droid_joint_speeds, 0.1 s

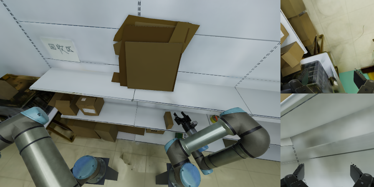R joints 23 -35 148 73 2 -167, 446 -328 369, 91 42 0, 40 -86 -30, 87. L joints 139 -127 113 -104 -83 -16, 97 667 632, 20 43 -88, -92 40 -2, 87. Camera -56 1 1184, 65 2 -76, 7 -100 3

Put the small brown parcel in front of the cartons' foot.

[0.21, 0.12, 0.11, 0.38, -0.39, -0.69, 0.00, 0.00, 0.00, 0.00, 0.00, 0.00, 0.00, 0.00]
